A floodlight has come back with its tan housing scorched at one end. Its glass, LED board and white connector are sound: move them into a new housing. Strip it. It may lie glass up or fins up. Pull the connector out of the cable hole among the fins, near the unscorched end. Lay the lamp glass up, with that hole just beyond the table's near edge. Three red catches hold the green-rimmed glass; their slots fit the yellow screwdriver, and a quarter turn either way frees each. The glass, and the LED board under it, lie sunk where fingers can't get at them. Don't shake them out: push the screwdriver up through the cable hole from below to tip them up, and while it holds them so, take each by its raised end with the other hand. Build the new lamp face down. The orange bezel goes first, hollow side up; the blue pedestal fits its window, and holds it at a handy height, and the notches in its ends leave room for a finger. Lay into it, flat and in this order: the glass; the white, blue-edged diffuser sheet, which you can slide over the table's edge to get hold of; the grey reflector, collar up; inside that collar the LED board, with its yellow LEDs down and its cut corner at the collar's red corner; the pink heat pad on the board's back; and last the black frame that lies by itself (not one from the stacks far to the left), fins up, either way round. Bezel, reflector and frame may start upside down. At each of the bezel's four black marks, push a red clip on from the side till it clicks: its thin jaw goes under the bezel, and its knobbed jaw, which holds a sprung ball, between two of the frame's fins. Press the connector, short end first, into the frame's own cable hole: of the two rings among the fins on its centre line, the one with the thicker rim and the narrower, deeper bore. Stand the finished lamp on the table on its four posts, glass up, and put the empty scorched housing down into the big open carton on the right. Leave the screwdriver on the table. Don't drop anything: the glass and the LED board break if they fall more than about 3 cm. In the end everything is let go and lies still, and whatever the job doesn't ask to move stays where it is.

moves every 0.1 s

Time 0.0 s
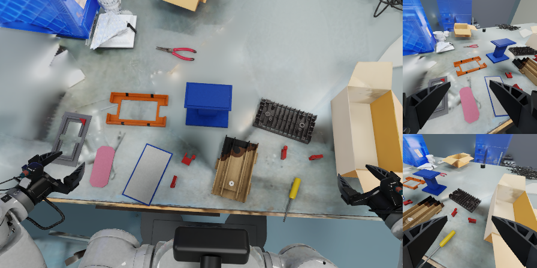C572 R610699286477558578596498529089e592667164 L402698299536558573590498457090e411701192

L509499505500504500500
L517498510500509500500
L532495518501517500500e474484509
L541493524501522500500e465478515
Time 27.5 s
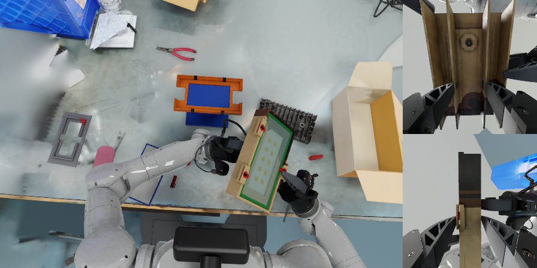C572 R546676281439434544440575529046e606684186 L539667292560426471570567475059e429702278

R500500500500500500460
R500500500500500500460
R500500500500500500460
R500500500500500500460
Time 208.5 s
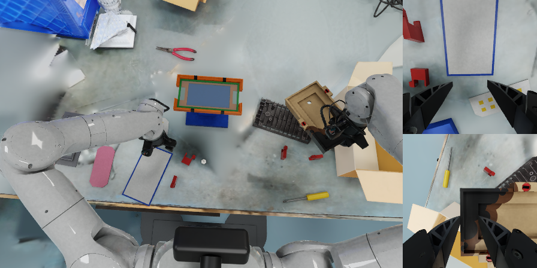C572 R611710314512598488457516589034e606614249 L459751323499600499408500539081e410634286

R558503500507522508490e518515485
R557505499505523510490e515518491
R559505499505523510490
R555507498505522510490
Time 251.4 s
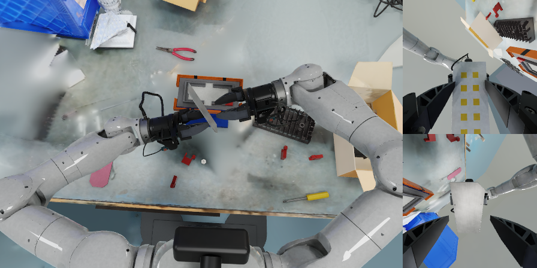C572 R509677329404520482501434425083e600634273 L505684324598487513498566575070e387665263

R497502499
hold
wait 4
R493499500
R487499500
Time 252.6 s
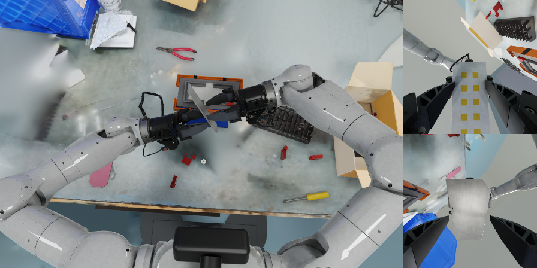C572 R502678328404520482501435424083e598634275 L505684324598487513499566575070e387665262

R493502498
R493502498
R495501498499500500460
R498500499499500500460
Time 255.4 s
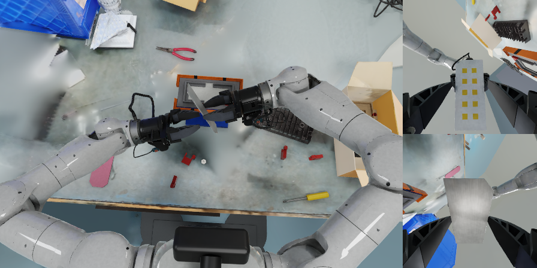C572 R500679328404519481501434425070e597634276 L498685323598487513499566575083e385663258

hold
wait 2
R501504505503498495490 L492506498499499504500
R501509509506497491490 L485511496498497507500
R501516517510496486490 L472518494496494512500
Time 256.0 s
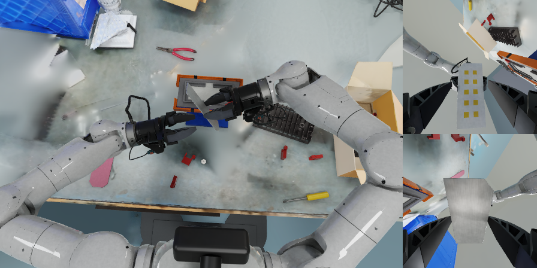C572 R501682330407529480497439421070e593632278 L493689322599495516492567574083e383661253

R502523521513495481490 L464523491494493516500
R503527528516493475490 L452530490493490520500
R503530532518492472490 L446534488492489523500
R502531534519492471490 L441536487491489524500
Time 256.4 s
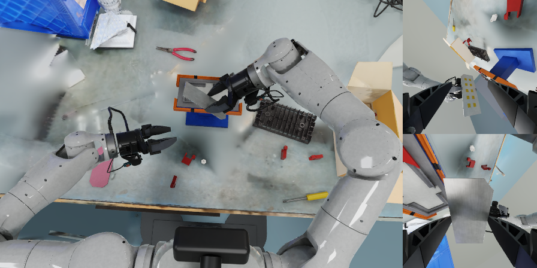C572 R502692340422560481488457410070e582628283 L477701318594522525467569565083e379655238

R503532534519492471490 L441535488492489524500
R503531533519492472490 L441535488492488525500
R503530531518492473490 L442535487492489525500
R502526525514493477490 L442535486492489524500e505477478
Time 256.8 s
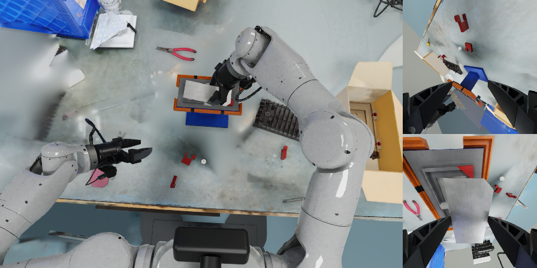C572 R505706355459591495488489401070e563625288 L450719313572561535431554548083e379648221

R501522520512495482490 L442537486491489524500e505476486
R501521512507497489490 L443542481489489525500
R501520505503498494490 L444540482489490525500
R502513502 L445537484490490524500
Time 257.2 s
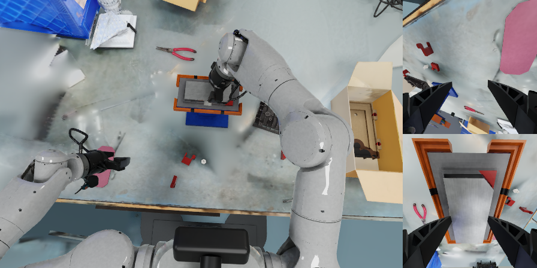C572 R505713359473596502492500400070e555626289 L425735307538586534409529529083e380642217

R501506500 L446536486491490523500
L455532486492492520500e499495511
L462528488493493517500e498497515
L473521491494495512500
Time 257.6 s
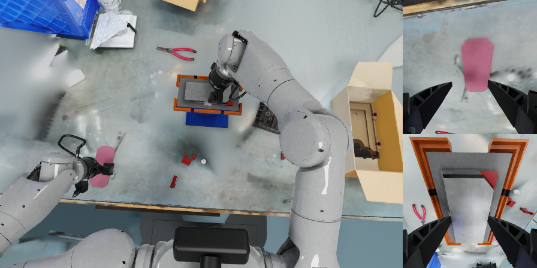C572 R505714359473596502492500400070e555627289 L407746304511595529402506517083e380640220

L483515493496497508500
L493507498499499504500
L499503500
hold
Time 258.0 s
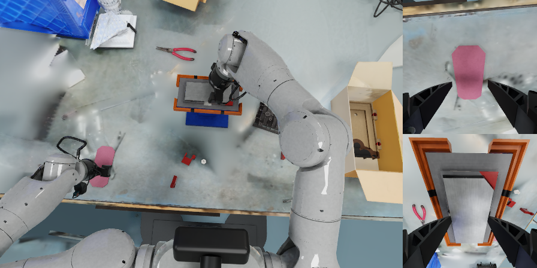C572 R506714359473596502492500400070e555627289 L403750302503597526401499514083e379641222

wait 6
R500501500
R501502500
R501503500
R501504500
R500504500
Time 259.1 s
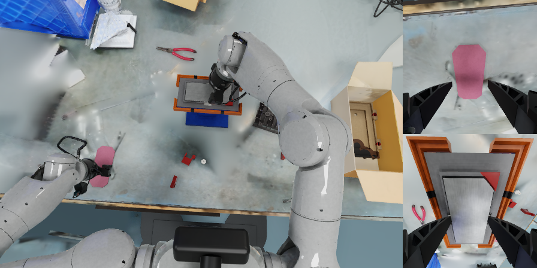C572 R506716359473596502492500400070e555627289 L403750302503597526401499514083e379641222

R500503500
R500502500
R500503500
R500503500
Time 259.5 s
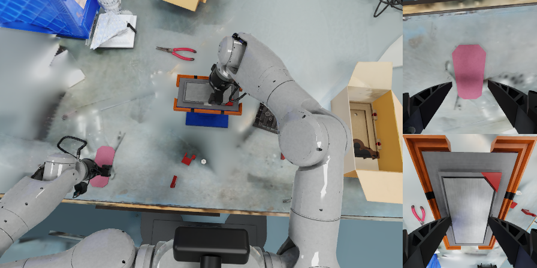C572 R506717359473596502492500400070e555628290 L403750302503597526401499514083e379641222

R500503499
R500502500501500500514
R500501500501500500508
R500500499500500500506
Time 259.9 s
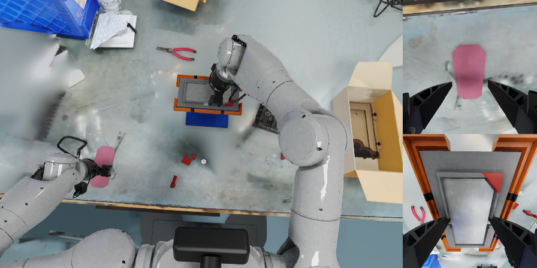C572 R506718360473596503492501400078e555628290 L403750302503597526401499514083e379641222

hold
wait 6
R502492499 L501507502
R504484499 L501515504
R506480501 L502516503
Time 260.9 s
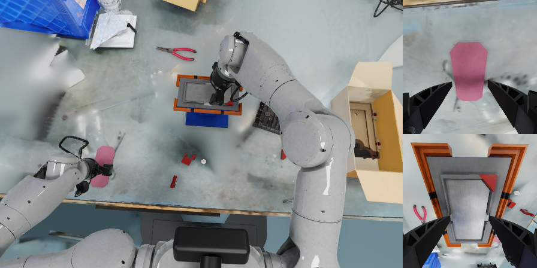C572 R507713359473596503492500400077e556626289 L403753303503596526401499514083e379643225

R506481501 L501512502
R503489501 L501510502
R501496501 L501509501
L501506500499500499460
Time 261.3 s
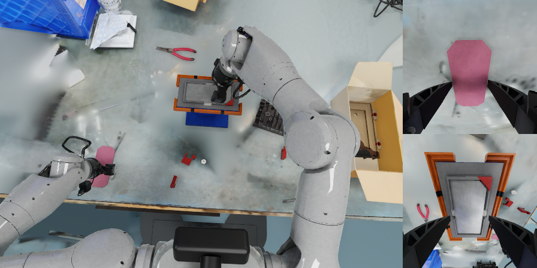C572 R508709359473596503492501400077e556624288 L403757304503596526401499514083e379645227

L500502499499500499460
L500501499500500500460
L500500499500500500460
L500500498500500500460
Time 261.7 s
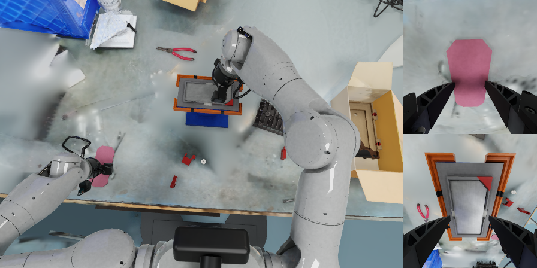C572 R508709359473596503492501400077e557624288 L403757305503596526401500514070e378646227

L500501498499500500460
hold
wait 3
R507496499500505500486 L501493499
R513490498500509500486 L501486500
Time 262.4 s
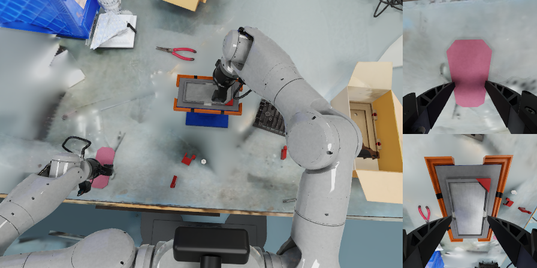C572 R510709359474596504487501401068e558622287 L404756303504597524401500514070e379645227

R524482496500516500492 L502478509503501498490
R531478495500522500500 L503473517506502496490
R540480494500527501500 L509473532511504490490
R545485493500531501500 L515475546515507485490
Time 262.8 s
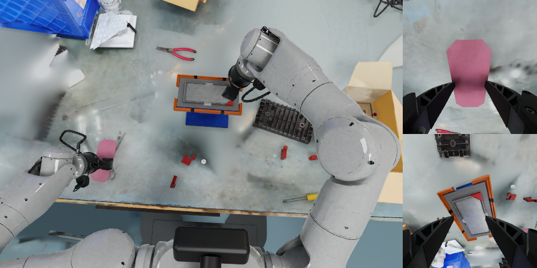C572 R521702358476596512460501409064e567614281 L407748309513594530402508518070e379643224

R549495491499533500500 L522474556517510485490
R548503490499533500500 L531472560517513485490
R548513489499532501500e522489481 L540469559514516488490
R549518489499532501500e514488483 L543469556513517491490
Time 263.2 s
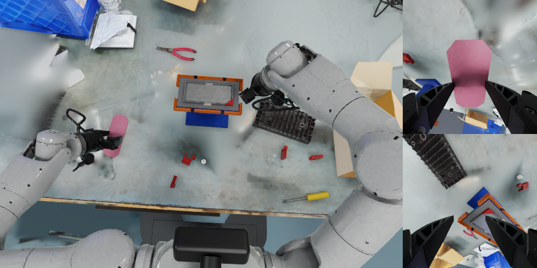C572 R542703354484596522418500443064e580610272 L422737332542580543412524541070e378651233

R552524490499533499500 L550467553511519493490
R551529490499534500500 L551467549510520496490
R550538490499533500500 L555463547509521498490
R550544490499533499500 L557463543507522500490
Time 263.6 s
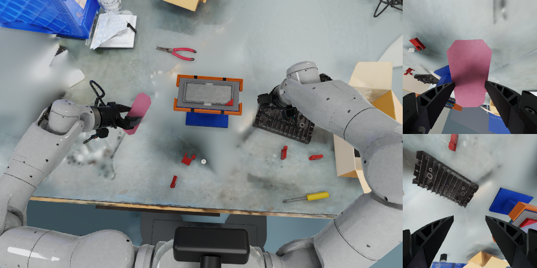C572 R563716351496596527401500488064e584610269 L443726348557574535429523567070e382661251

R546552489498531499500 L560460540507524502490e524528558
R542556489498528500500 L561458538506525504490e531519563
R534551490499523500500e513528513 L564461532504526506490
R529544493499518500500e513528512 L566461528504528510490
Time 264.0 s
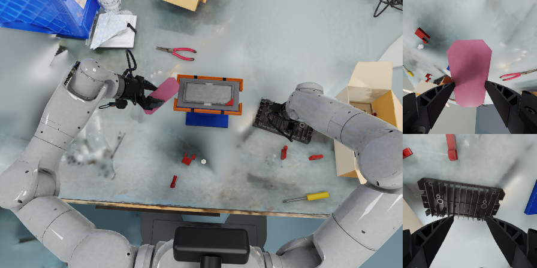C572 R577734347507596526403501522064e587617274 L463716358561577519453516587070e393667272

R517531496499513501500 L569465522505529514490
R512522497500509500500 L570472516505530517490
R506510499500504500500 L567487506504528520490
R502504498 L563497500505524521490
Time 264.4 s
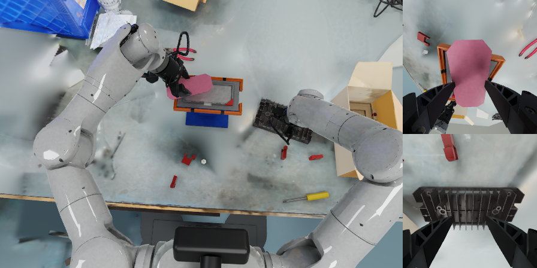C572 R582744346509597524406500535064e589623276 L492708362542591500492504600070e421654295

L551505495504518517490
L540508494503514514490e547477513
L522512497502508509490e529483507
L510512501503504505490
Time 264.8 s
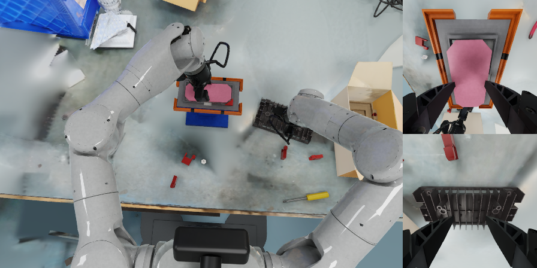C572 R582744346509597524406500535064e589623276 L506713359526596497508501600070e438647300

L502507503
L501502501
hold
hold
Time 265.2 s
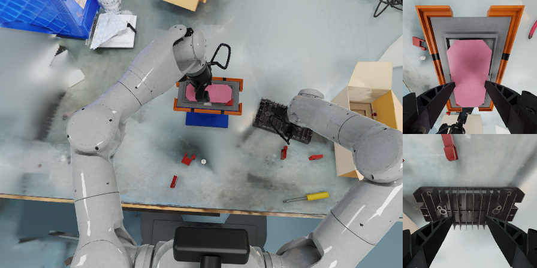C572 R583744346509597524406500535064e589623276 L506714359526597498508500600070e438648300

hold
hold
L499499502
L500500502
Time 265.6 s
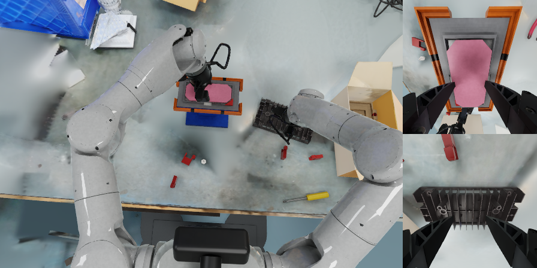C572 R583744346509597524406500535064e589623276 L506714360526597498509500600070e438648300

hold
L500501500
L500502500
L500503500
L500504500e500494499
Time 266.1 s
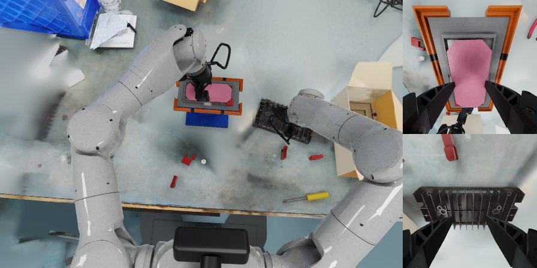C572 R583744346509597524406500535064e589623276 L506715360526597498509500600070e439647301

L499504500e500493499
L498503501
L500501501501501500514
L501501500501501500508
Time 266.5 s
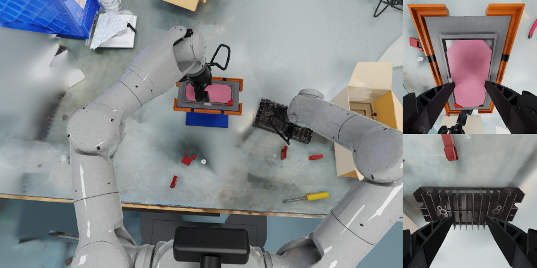C572 R583744346509597524406500535064e589623276 L506715360526597499509499600070e439646300

L500500500500500500506
hold
hold
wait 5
R501507502 L498493500
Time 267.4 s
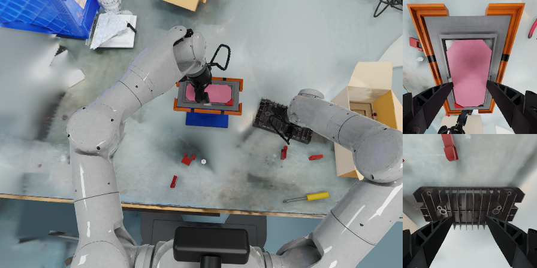C572 R583744346509597524406500535064e589624277 L506715360526597498509499600077e438646300

R501513503 L496486500
R501515504 L495481501
R500513505 L495481501
R500510504 L497488500
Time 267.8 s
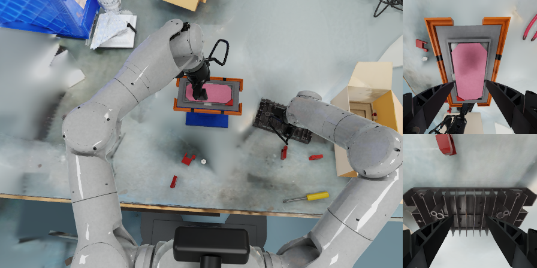C572 R583749347509597524407500536064e588627279 L504709360526597498509499600077e438643300

R500508503 L499495500e501490498
R500506503 Le502491499
R500506503 L499500502
R499504502500500500460
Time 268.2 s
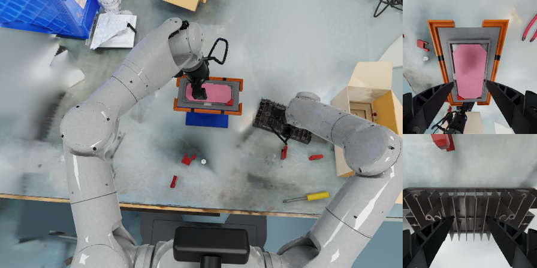C572 R584752347509597524407500536064e588629280 L504708360526597498509499600077e438640299

R499501502500500500460
R499500501500500500460
R500500501501500500460
R500500501500500500460
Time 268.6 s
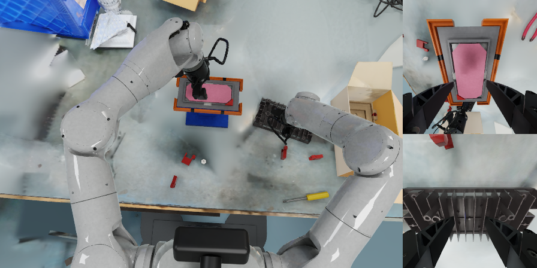C572 R584752348509597524407500536054e588630280 L504708360526597499509499600077e438640299

hold
hold
hold
hold
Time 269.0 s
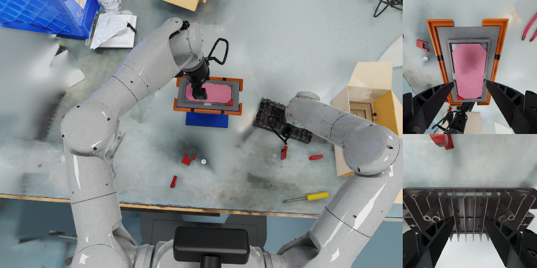C572 R584752348509597524407500536054e588630281 L504708360526597498509499600077e438640299

R499493500 L496496493502501498466
R499487500 L492493485504501496466
R500473502 L485487473506500491479
R502464502501499500490 L481485464508500486500
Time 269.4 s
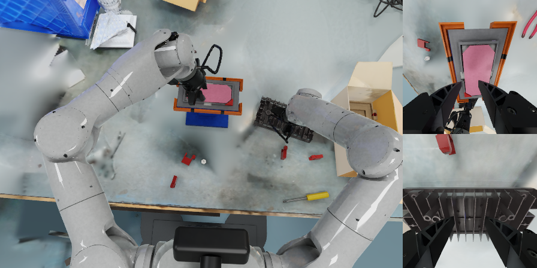C572 R583746348509597523406500535054e588625278 L501705353535594505510491599044e422642294

R502449503502499500490 L479492455504495479500
R503439503502499499490 L481502450499489475500
R497431506503498499490 L482517452494480478500
R493430506503497499490e507472472 L485525454490475482500
